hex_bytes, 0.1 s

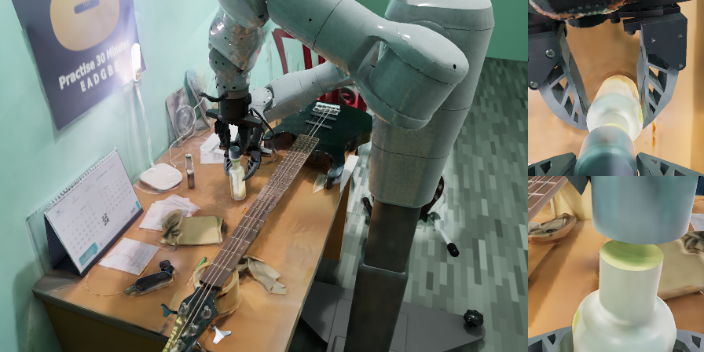R -69 707 1006, -25 36 -90, -96 0 26, 40. L -74 622 1003, 0 100 0, 91 0 -41, 29. Camera 775, 0 57 82, 100 0 0

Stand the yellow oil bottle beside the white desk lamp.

800800800800800800FFF800804833800800800FFF
